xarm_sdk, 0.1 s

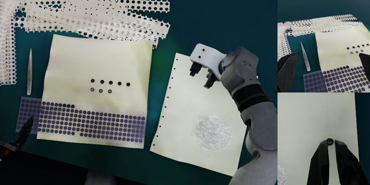R 343 -196 29, 8 16 -98, 86 -50 -1, 9. L 229 278 157, 87 -38 -31, -38 -92 6, 82. Camera 149 -1 864, 17 0 -98, 0 -100 0
right.set_servo_cartesian([342.7, -196.0, 29.0, -179.4, -10.0, 59.8])
right.set_gripper_position(94)
left.set_servo_cartesian([228.6, 277.5, 157.0, 169.1, -71.5, -12.1])
left.set_gripper_position(850)

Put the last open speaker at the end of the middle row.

right.set_servo_cartesian([342.8, -195.9, 29.4, -179.4, -10.1, 59.8])
right.set_gripper_position(24)
left.set_servo_cartesian([228.7, 277.5, 157.2, 169.2, -71.5, -12.2])
